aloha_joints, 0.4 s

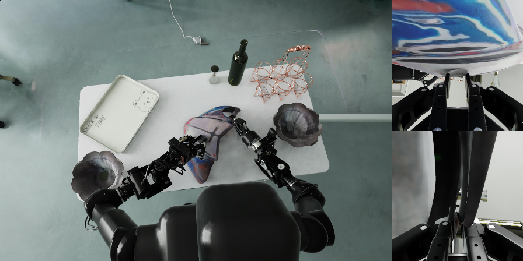R joints 18 -11 44 55 -52 5 23, 480 -148 66, 86 47 -20, 19 6 98, 10. L joints -29 22 -23 -98 121 -12 16, 373 10 110, 58 -65 -48, 69 71 -12, 27. Camera 74 49 1166, 31 -1 -95, -8 -100 -1
[-0.513, 0.389, -0.405, -1.705, 2.111, -0.204, 0.279, 0.30, 0.322, -0.191, 0.770, 0.966, -0.914, 0.092, 0.395, 0.11]

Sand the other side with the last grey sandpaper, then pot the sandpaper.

[-0.492, 0.415, -0.430, -1.648, 2.085, -0.142, 0.210, 0.00, 0.317, -0.192, 0.762, 0.958, -0.913, 0.099, 0.383, 0.00]
